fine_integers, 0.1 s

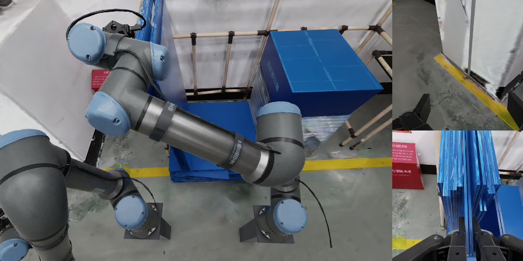R 413 258 1206, 65 -3 -76, 7 -99 10, 9. L 16 843 780, 52 68 -52, 79 -61 -1, 88. Camera -136 37 1665, 54 3 -84, 3 -100 -2
41260,25767,120565,28813,1500,10635,895,1580,84342,77988,-21666,-10617,-12080,8759

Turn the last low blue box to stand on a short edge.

40858,25795,120538,28847,1523,10493,2395,1577,84347,78001,-21659,-10611,-12076,8760
